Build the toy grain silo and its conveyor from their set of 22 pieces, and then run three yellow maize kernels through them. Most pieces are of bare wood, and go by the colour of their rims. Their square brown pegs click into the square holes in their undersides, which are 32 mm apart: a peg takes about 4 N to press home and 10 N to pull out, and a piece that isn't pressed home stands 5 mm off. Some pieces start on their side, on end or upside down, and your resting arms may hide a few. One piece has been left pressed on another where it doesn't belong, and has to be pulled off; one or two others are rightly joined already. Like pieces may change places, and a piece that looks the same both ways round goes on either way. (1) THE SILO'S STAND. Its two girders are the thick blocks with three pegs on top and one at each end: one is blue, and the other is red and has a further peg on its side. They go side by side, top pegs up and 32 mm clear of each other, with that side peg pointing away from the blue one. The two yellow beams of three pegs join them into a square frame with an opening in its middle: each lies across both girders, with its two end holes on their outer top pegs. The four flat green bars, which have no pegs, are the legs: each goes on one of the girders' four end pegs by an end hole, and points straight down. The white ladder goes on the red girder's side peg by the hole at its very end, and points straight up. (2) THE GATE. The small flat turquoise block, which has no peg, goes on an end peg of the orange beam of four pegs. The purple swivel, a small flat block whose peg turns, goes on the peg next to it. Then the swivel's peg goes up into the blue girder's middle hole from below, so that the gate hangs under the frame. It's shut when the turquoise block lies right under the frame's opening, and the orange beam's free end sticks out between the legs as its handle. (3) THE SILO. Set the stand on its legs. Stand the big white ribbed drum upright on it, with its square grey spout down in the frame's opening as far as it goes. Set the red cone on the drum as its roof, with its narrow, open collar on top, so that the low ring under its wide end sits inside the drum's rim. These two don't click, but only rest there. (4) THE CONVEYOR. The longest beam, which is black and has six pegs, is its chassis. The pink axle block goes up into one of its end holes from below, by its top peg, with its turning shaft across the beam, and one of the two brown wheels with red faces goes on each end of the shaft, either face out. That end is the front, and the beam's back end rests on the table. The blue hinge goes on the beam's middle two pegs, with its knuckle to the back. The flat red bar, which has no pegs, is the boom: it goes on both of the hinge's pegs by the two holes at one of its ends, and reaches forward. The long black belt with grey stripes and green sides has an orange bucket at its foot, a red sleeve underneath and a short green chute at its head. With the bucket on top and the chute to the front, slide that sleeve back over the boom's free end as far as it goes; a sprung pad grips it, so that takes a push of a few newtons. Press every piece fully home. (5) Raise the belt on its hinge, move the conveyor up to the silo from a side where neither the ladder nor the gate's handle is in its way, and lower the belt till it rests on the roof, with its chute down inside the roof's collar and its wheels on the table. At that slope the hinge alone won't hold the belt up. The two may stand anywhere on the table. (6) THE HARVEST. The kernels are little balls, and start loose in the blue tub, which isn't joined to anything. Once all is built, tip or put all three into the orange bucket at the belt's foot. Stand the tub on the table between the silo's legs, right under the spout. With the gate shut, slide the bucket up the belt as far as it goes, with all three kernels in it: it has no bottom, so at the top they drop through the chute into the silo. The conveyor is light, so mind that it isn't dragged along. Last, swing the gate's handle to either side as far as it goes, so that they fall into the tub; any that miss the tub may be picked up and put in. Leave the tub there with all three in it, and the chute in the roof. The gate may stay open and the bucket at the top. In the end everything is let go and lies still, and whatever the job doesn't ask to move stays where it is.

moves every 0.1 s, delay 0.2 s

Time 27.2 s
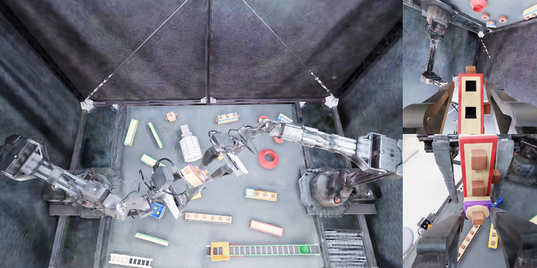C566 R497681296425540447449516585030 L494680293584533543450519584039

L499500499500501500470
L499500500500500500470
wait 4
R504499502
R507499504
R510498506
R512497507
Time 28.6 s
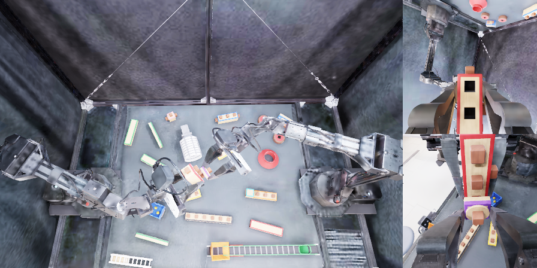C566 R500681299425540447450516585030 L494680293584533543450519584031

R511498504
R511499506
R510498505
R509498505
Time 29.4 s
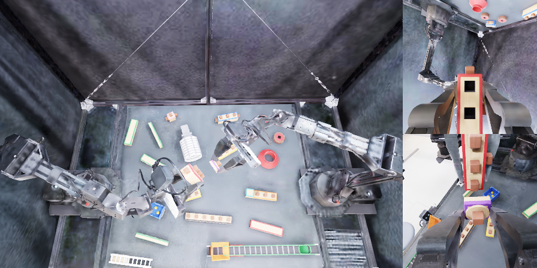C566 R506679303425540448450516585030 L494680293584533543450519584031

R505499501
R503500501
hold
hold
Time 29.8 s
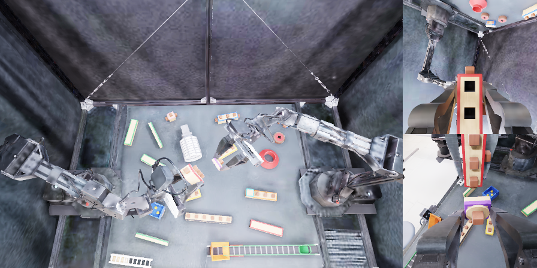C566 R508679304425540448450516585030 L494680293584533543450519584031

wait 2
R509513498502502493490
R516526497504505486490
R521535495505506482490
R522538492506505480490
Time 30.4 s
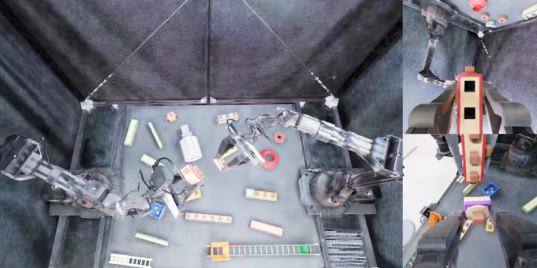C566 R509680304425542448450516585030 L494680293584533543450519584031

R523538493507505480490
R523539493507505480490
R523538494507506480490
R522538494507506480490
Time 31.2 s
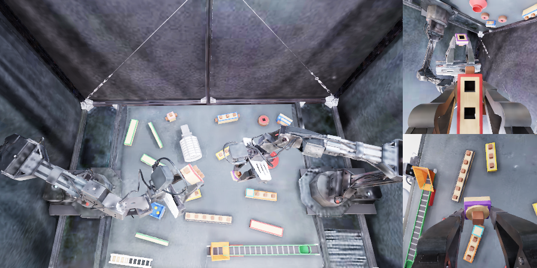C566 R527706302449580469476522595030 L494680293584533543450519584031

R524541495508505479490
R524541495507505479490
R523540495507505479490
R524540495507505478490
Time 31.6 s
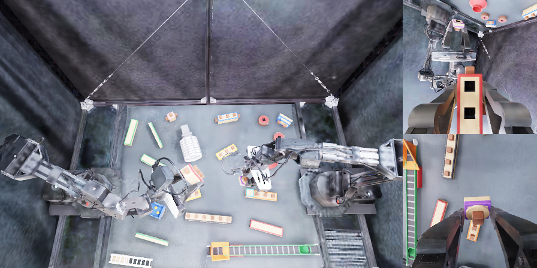C566 R536717300468592479489518598030 L494680293584533543450519584031

R524540495507505478490
R525540496507505478490
R525539496507505479490
R525538496507504479490
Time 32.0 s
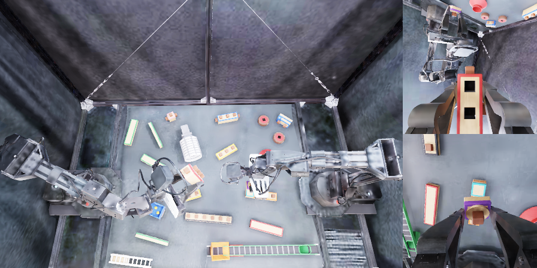C566 R544730299491599487501513599030 L494680293584533543450519584031

R517527497506502486490
R514523498505502488490
R513522498504502489490
R513522498504502489490
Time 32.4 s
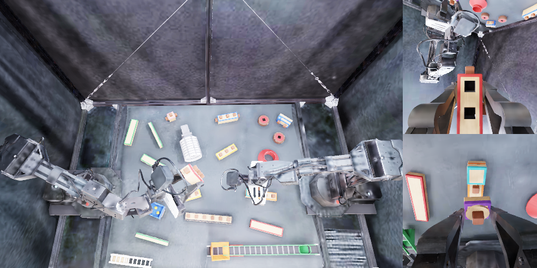C566 R551740297510599493509506599030 L494680293584533543450519584031

R512520499504501491490
R507513499503500494490
R505512500502499496490
R503512500
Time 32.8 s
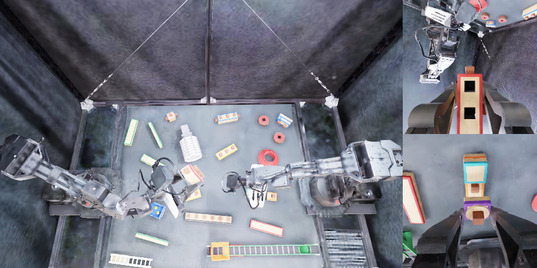C566 R554745297519598496512502599030 L494680293584533543450519584031

R503513500
R502512500
R503512500
R503512500
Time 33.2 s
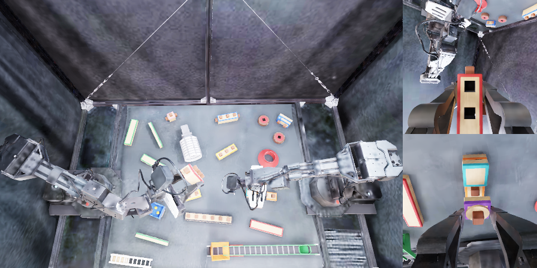C566 R555749297522598496512501599030 L494680293584533543450519584031

R503510500
R502507500
R502504500
R503504500
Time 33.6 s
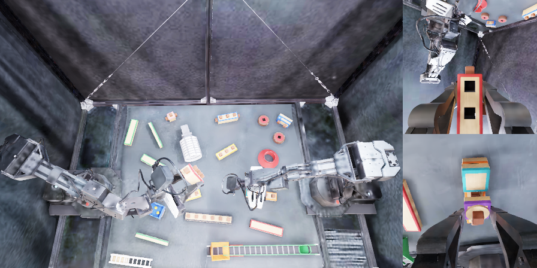C566 R555751297522598496512501599030 L494680293584533543450519584031

R502504500
R502503500
hold
hold
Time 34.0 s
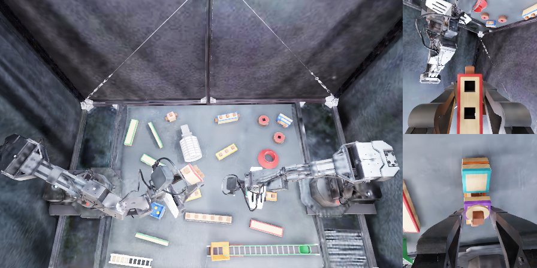C566 R555752297522597497511500599030 L494680293584533543450519584031

hold
hold
R499502499
R498503498501501501490
R499503499
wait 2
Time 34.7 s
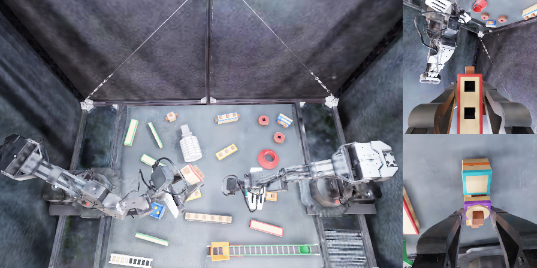C566 R555753297523597498512499599030 L494680293584533543450519584031

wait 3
R499501500
R499502500
R500503501
R500503500
R500504501
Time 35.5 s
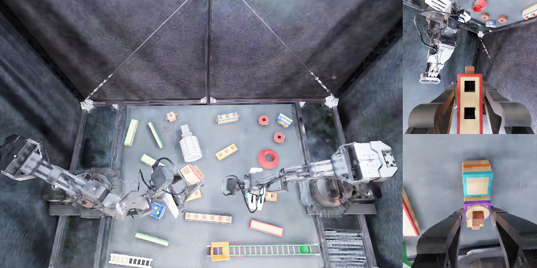C566 R555754296522598498512499599030 L494680293584533543450519584031

R500503500
R500503500
hold
hold
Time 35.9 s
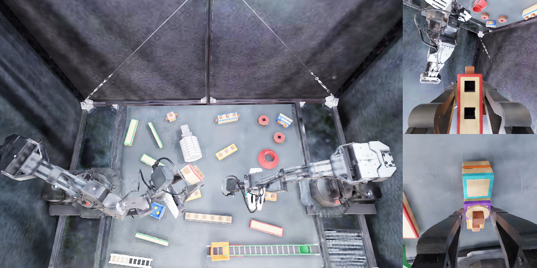C566 R555755296522598498512499599030 L494680293584533543450519584031

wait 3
R501502500500500499490
R503505500499500498490
R503505500
R502505500
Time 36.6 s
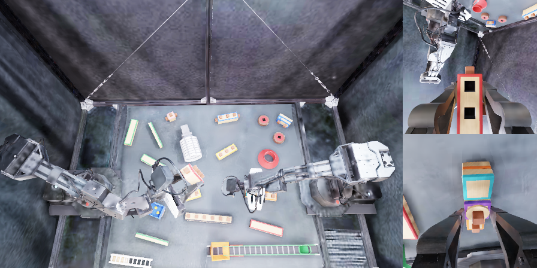C566 R556756296523597499512499599030 L494680293584533543450519584031

R502507500
R503508500
R503509500
R503510501
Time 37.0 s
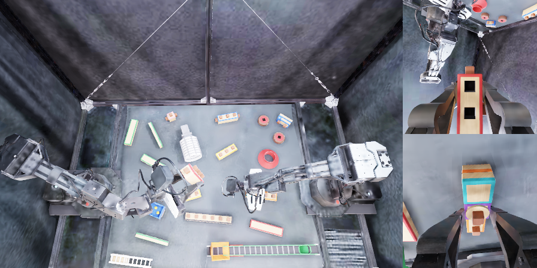C566 R556757296523597498512499599030 L494680293584533543450519584031

R500500500
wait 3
R501501500500500500526
R501502500500500500526
R497499500500500501522
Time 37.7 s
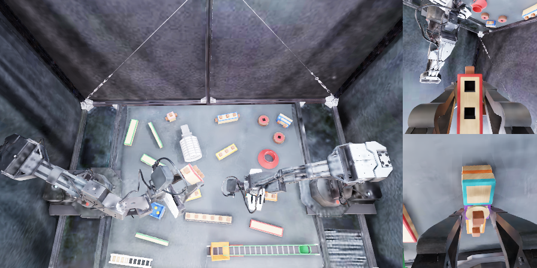C566 R556757296523597498512499599031 L494680293584533543450519584031

R494497500500500502505
R491482501 L496504498505499495490
R487467501 L492509498510498490490
R488468501 L492508497509499491490
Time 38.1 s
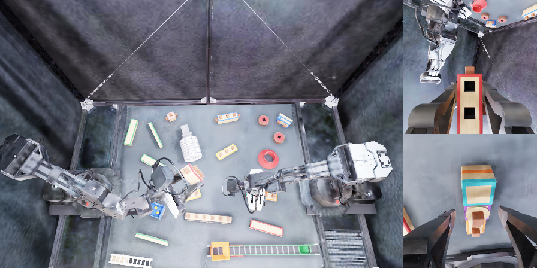C566 R556757296524597498512499599054 L494680294584532543449519584031

R484466502499499506500 L492508496510500491490
R479463502498497509500 L492508497511499490490
R476461502498497511500 L491508496511499490490
R475460503497496512500 L494506497508499494490
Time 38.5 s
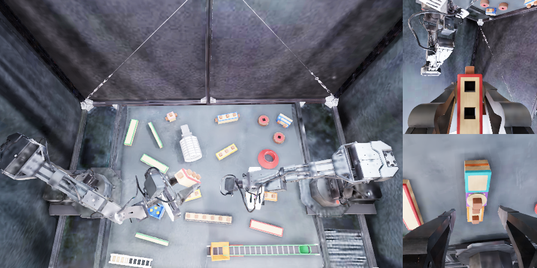C566 R554750296523597498512499599054 L492682293586520547450517585031

R473459503496494514500 L497503499504500497490
R475463503496495514500
R474462503496495514500
R473461502496495514500
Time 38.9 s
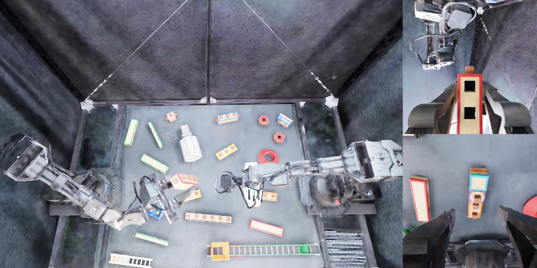C566 R546737296511599495504505600054 L490685292587508549450513586031

R471458502496495515500
R470457502496495516500
R470456503496495516500
R471456503496495516500
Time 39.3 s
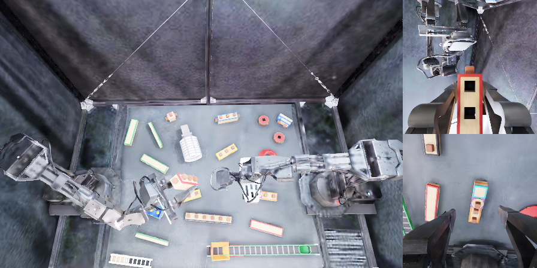C566 R539728297500600490497510599054 L490685292587508549450513586031

R471456503496495516500
R471455503496494517500
R472454503496494517500
R472454503496495516500
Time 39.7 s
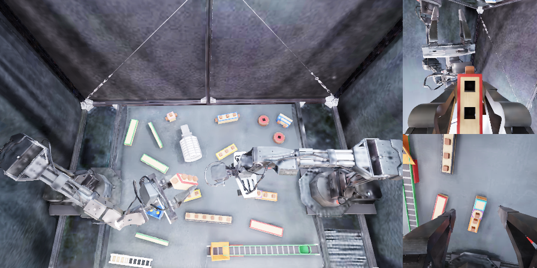C566 R528715297483597484487514598054 L489685292587508549450513586031

R472454502496495516500
R472455502496495516500
R472457502495495515500
R472457503495494515500
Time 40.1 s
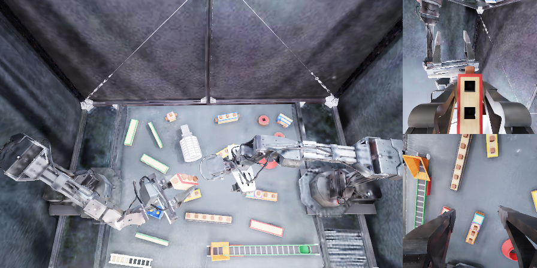C566 R519702297469592477477517596054 L489685292587508549450513586031

R472457502496494515500
R472457502496494516500
R473457501496495515500
R474457502496495515500
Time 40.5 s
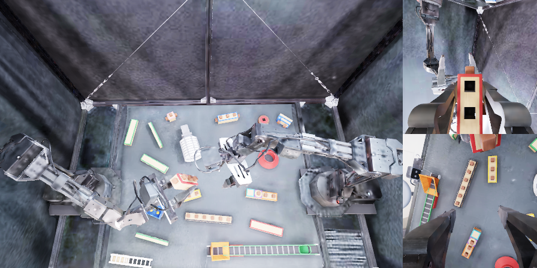C566 R510690297457585469467518593054 L489685292587508549450513586031

R474456502496494515500
R476458502496494515500
R479462503496496513500
R483467501496496511500
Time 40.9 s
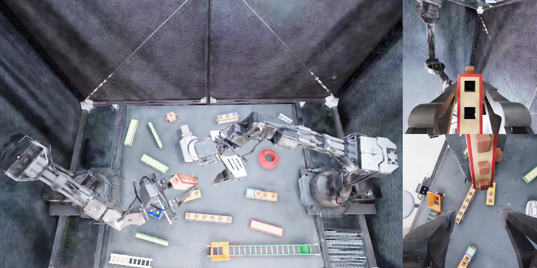C566 R501678297448576461458517589054 L489685292587508549450513586031

R484473499497497510500
R486478498498497509500
R487481498499498508500
R490483499499499507500
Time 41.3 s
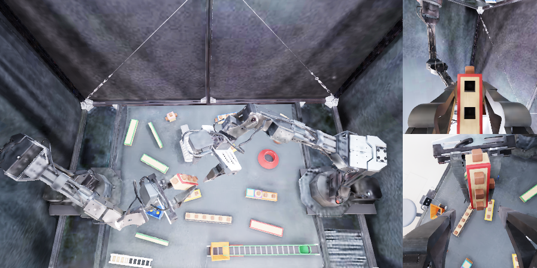C566 R495671297443569456453516587054 L489685292587508549450513586031

R491484499499499506500
R492484498499499506500
R492485498499499506500
R493484498499498506500
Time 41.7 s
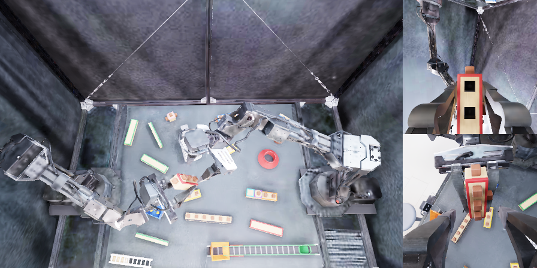C566 R491669296440566454451516586054 L489685292587508549450513586031

R495485498500498505500
R498487499500499504500
R499489499500500504500
R500489499500500504500
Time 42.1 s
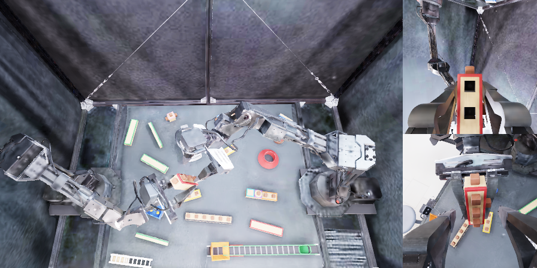C566 R489668296439564452449515585054 L489685292587508549450513586031

R500489500500500503500
R501490499
R501491499
R501493500
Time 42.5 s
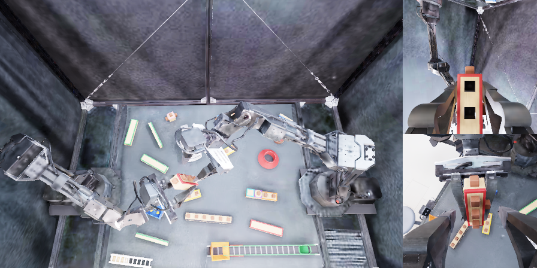C566 R488667296439563452449514585054 L489685292587508549450513586031

R501494500
R501495500
R501497500
R501497500
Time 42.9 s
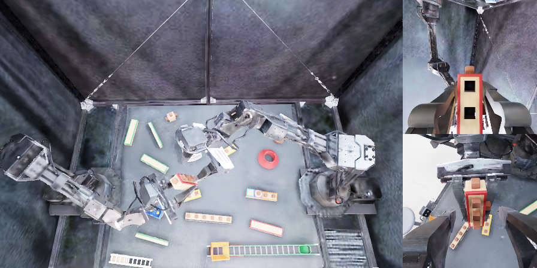C566 R488666296438562452449514585054 L489685292587508549450513586031

R501498500
R501498500
hold
hold
hold
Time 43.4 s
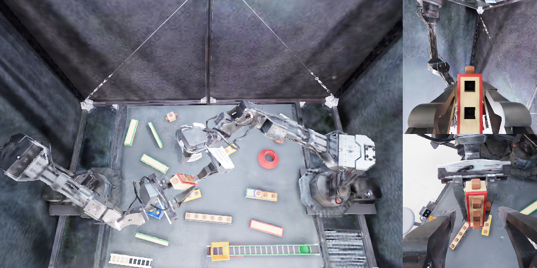C566 R488665296438562452448513585054 L489685292587508549450513586031

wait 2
R493510496
R487517492
R488518491
R487522488500499498500
R486524488
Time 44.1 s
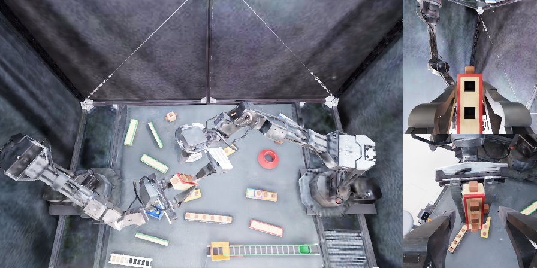C566 R487665296436561453450513585054 L489685292587508549450513586031

R486523489
R490519491
R491518493
R492518494
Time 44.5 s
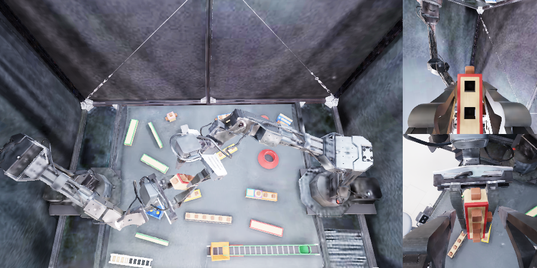C566 R483669293436561453449513585054 L489685292587508549450513586031

R491519492501500497500
R492518492
R493516492
R495512494
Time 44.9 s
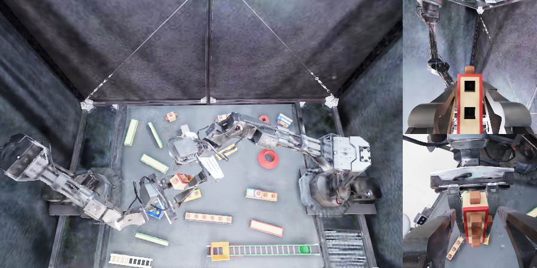C566 R482670292436561454450512586054 L489685292587508549450513586031

R496508496499500499500
R497507496
R497507496
R499507496
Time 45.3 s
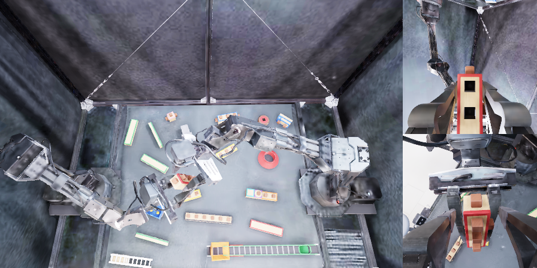C566 R480672291436561454450512586054 L489685292587508549450513586031

R499508496
R499508496
R499506495
R499505496
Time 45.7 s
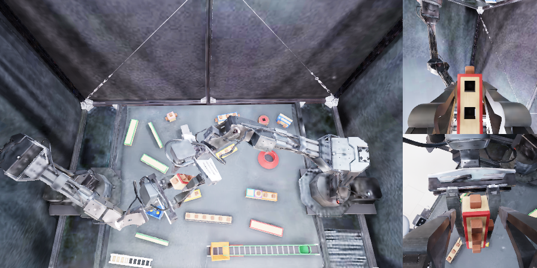C566 R480672291435561454450512586054 L489685292587508549450513586031

R499505498
R499504499
R499504500
R499502501
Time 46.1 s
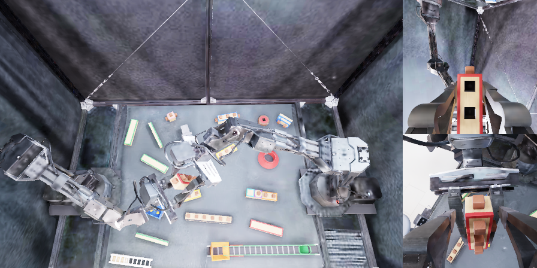C566 R480673290436561454450512586054 L489685292587508549450513586031

R499502501
hold
hold
R500499500500499500460
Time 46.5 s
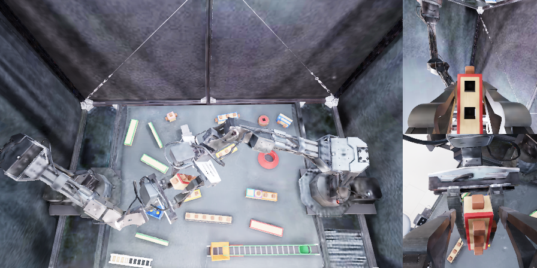C566 R480674290436562453450513586054 L489685292587508549450513586031

R500499499500500500460
R500498501500500500460
R500497500500500500470
R500497501500500500470
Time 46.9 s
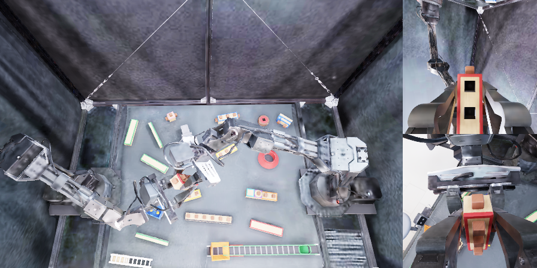C566 R480674290437562453449513585031 L489685292587508549450513586031

R500498500500500500470
hold
R500498500
hold
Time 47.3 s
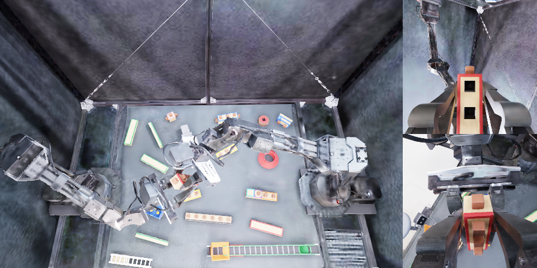C566 R480674290437562453449513585031 L489685292587508549450513586031

hold
R501498499
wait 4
L500500500500500500526
L500500500500499500526
L500500499500500500522
L500499500500500500505
L500501500
L499503501500500501500
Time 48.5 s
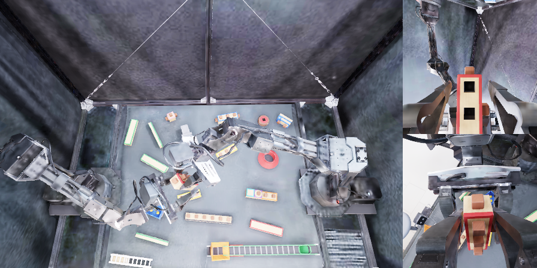C566 R480674290437562453449513585031 L489685292587508549450513586056

L489501496
L479501490
L472497484
L470498484
L470497484
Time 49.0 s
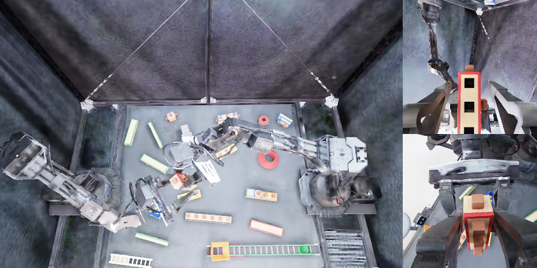C566 R480674290437562453449513585031 L487685291586509549450514585056

L471496485
R506512503503500496490 L477499495501495503500
R513528508507500491490 L482503505502491507500
R518538509508499488490 L486504512502488509500
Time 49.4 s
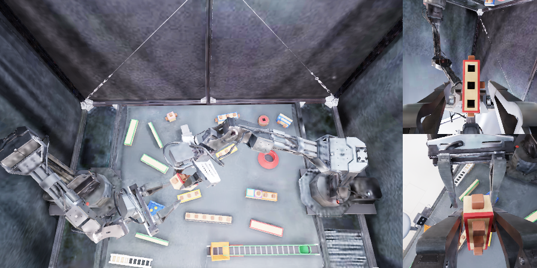C566 R480674290437562454449513585031 L476684283587509549450514585056

R519541510509499487490 L488503511501488509500
R519543510509499486490 L488502510501488509500
R519543510509499486490 L488503509501488509500
R520543509509498486490 L488503510501488509500
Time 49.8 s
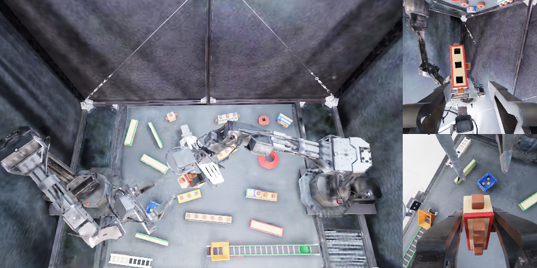C566 R485685293445574460451511586031 L470685287578516561438506578056

R521543510509498486490 L488503510500488510500
R521542510509498486490 L488502510500488510500
R521542511510498486490 L487503512500488510500
R521542511510498486490 L487503513499488510500
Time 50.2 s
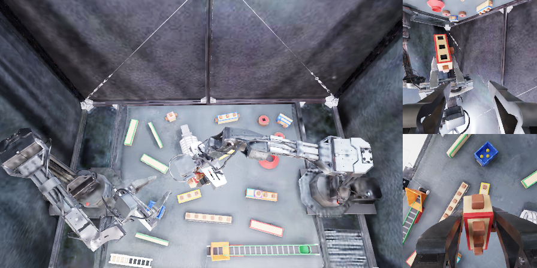C566 R492698297458585468452509587031 L466687291566524571427498569056

R520543510509499486490 L488503513499488510500
R520544511509499486490 L488504513498488510500
R521546511509499485490 L487504513497488510500
R521548511509499484490 L487504513497488511500
